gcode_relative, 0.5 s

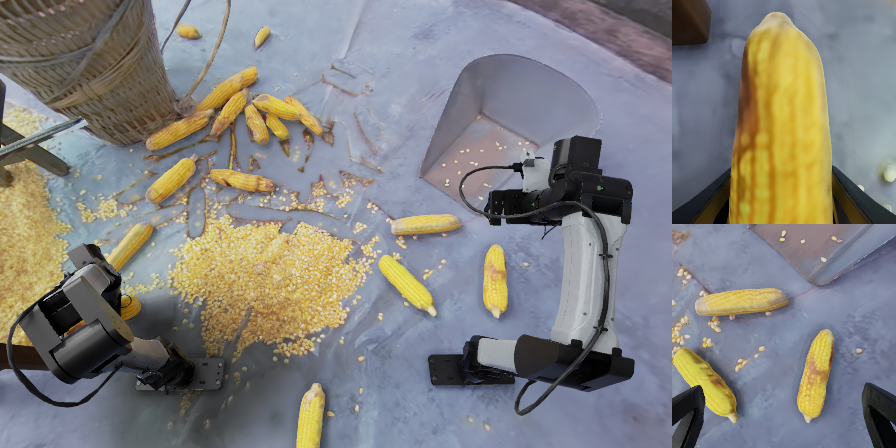R 274 -392 298, 45 1 -89, 0 -100 -2, 98. L 142 572 20, -15 47 -87, 95 30 0, 56. Camera -114 -7 930, 50 -2 -87, -2 -100 1

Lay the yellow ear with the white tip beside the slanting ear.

T1 G91 G1 X8.0 Y5.2 Z-12.1 A-0.3 B0.8 C5.1 S98.2
T2 G91 G1 X4.6 Y-11.5 Z67.7 A-0.1 B-0.1 C-3.8 S15.2
